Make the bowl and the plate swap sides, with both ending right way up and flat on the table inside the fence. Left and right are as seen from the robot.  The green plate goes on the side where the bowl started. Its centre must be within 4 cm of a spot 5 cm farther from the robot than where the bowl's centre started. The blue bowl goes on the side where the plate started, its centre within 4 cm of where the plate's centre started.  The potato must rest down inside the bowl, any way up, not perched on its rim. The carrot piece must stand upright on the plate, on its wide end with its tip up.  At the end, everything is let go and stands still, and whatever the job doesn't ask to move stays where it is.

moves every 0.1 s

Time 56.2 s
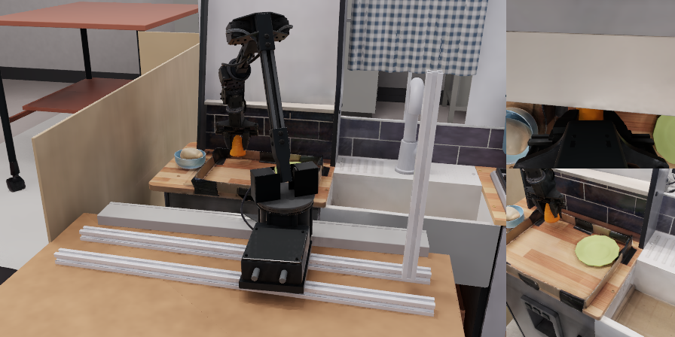C522 R491606549504597522401501513028

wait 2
R514499495
R528500489
R524499492
R528499493
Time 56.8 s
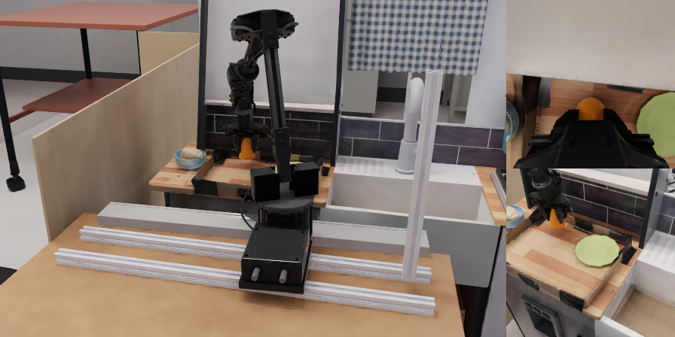C522 R498606545505598520401503511028

R532499491
R537500488
R528499494501503501490
R528500493501503501490
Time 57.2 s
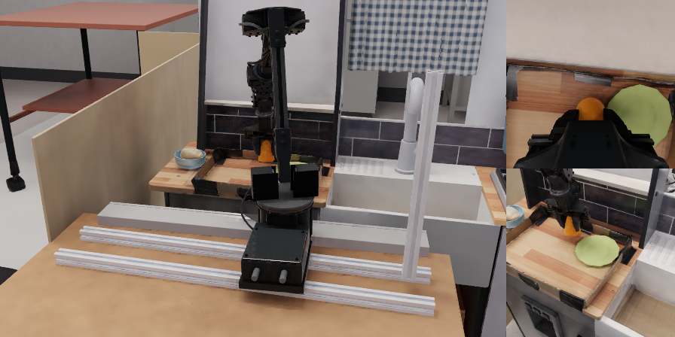C522 R509606541504598520401502511028

R531501491
R531502490
R523500495502503500490
R518502496
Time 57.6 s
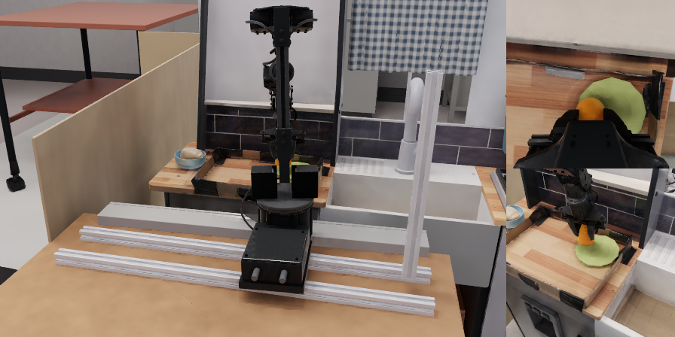C522 R518607537505598520401502512028

R516504496
R516505496
R514504498
R510505499
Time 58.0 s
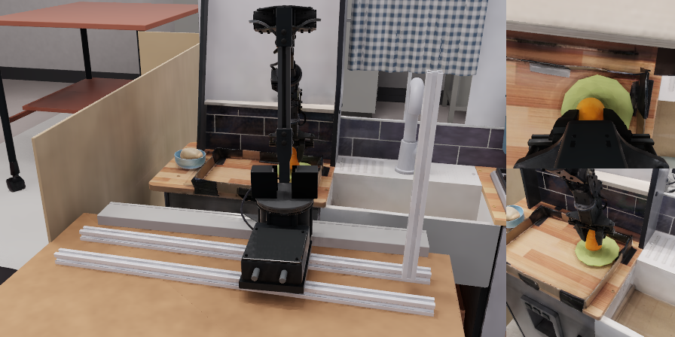C522 R523608536505598521401502512028

R507506499
R506508499
R505507500
R504508500
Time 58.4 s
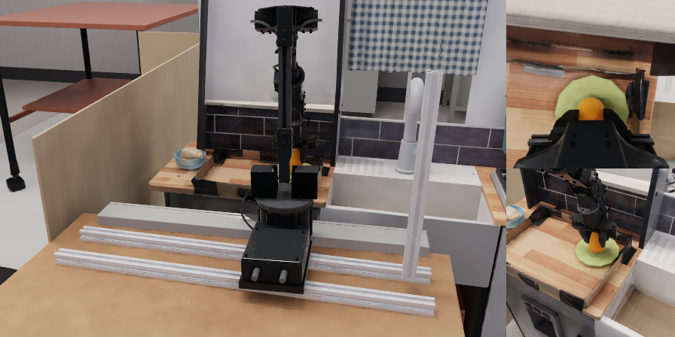C522 R524609535505597522401502512028

R502510500
R502508501
R502506500
R501503500
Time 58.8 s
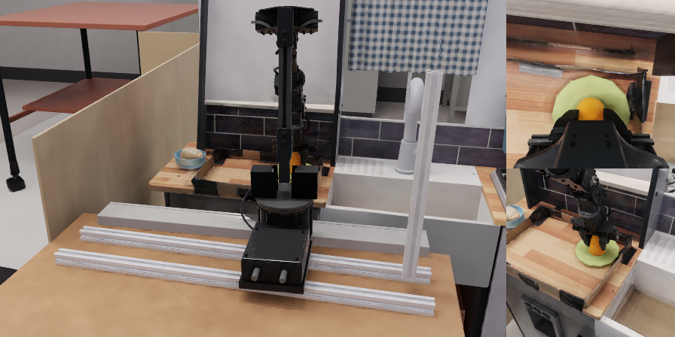C522 R524611535505597522401502512028

R501503501
R501502501
R501502501
R501502501
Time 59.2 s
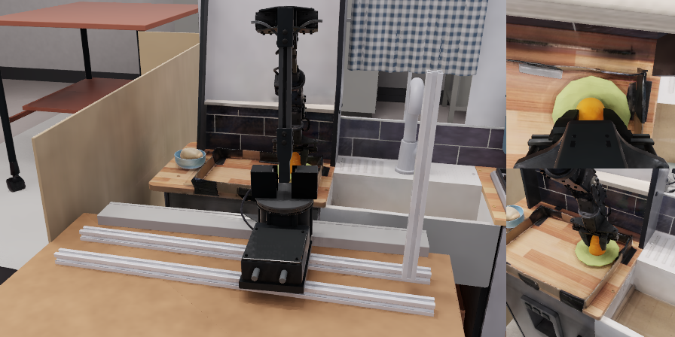C522 R525611536505597523401502512028

R501502500
hold
hold
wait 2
R500501500499500500520
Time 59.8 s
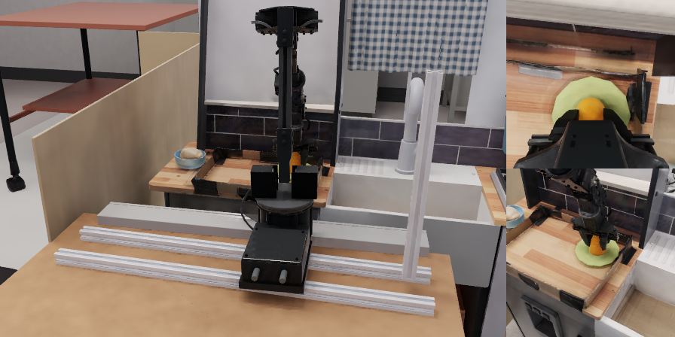C522 R525611536505597523401502512030

R500500500500500500520
R500501500500500500514
R501497501
R500497501
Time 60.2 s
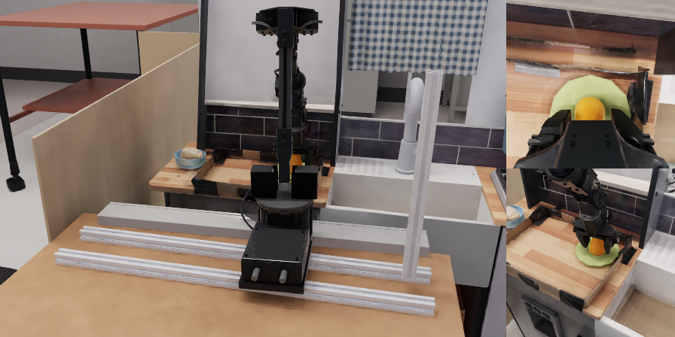C522 R525612535505598521401502512046

R500497501
hold
R500487500
R500474500
R501459494500500500510
R501449489501500500510
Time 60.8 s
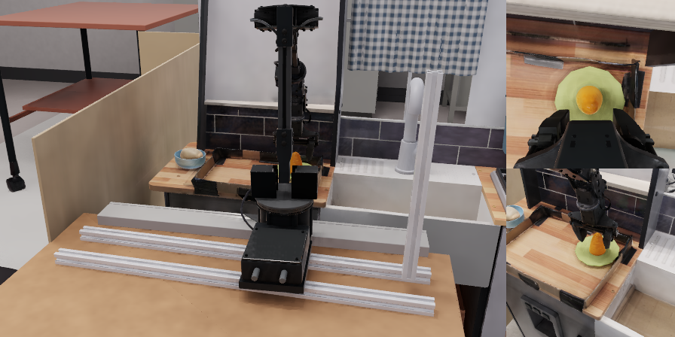C522 R525604532504598518401502512052

R503450485502500500506
R503456482503500499500
R502474488
R501489496
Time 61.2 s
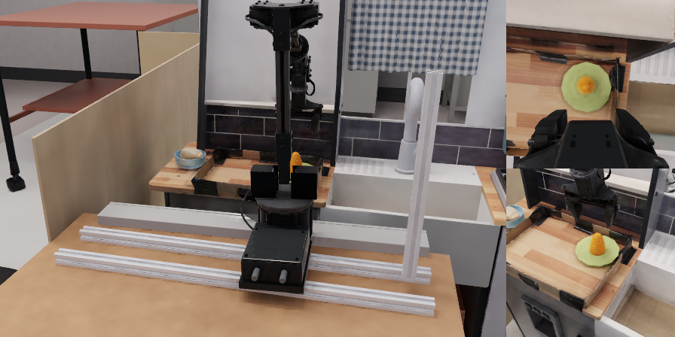C522 R526589528505597524401502512055

R500499498
R500500498
R500500498
R500500498
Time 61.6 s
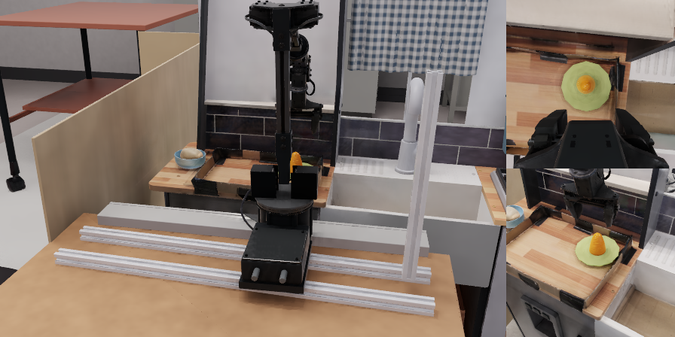C522 R525589528505597523401502512055

hold
hold
hold
hold
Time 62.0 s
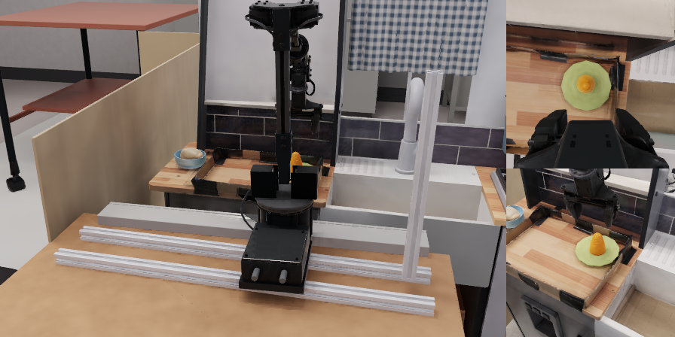C522 R525589528505597523401502512055

hold
hold
hold
hold
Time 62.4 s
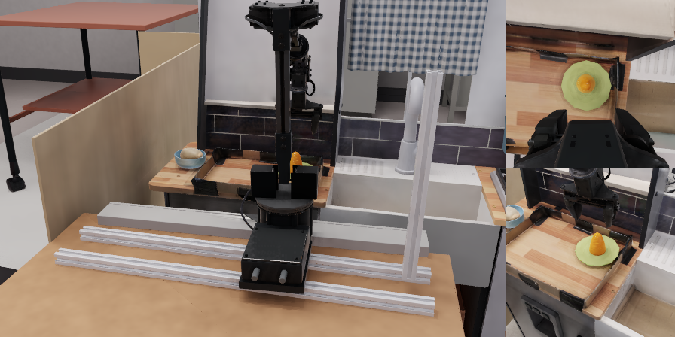C522 R525589528505597523401502512055

hold
hold
hold
hold
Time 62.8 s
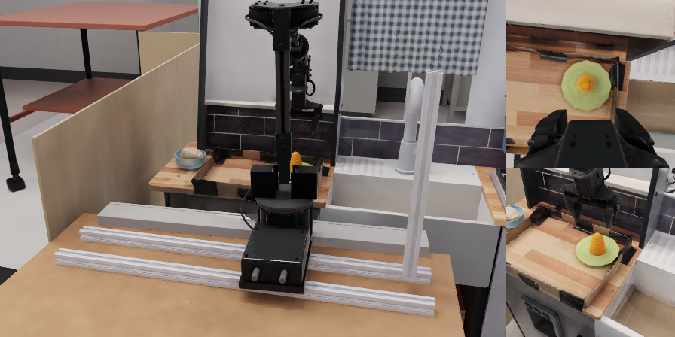C522 R525589528505597523401502512055

done
